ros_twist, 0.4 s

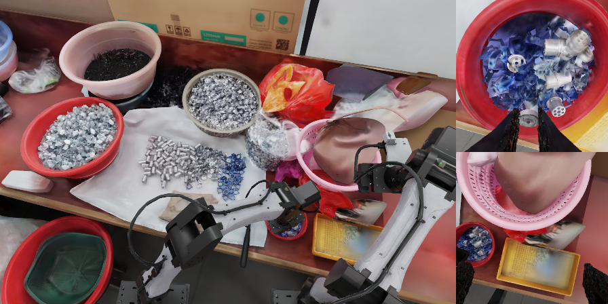R 261 -357 323, 45 0 -89, 2 -100 1, 94. L 222 -169 72, 8 -20 -98, 42 -88 21, 18. Camera -83 5 947, 55 2 -84, 5 -100 0

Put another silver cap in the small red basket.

right_twist: {linear: {x: 0.000, y: 0.000, z: 0.000}, angular: {x: 0.00, y: 0.00, z: 0.00}}
right_gripper: {position: 0.094}
left_twist: {linear: {x: -0.005, y: 0.007, z: -0.057}, angular: {x: 0.11, y: 0.07, z: 0.00}}
left_gripper: {position: 0.008}
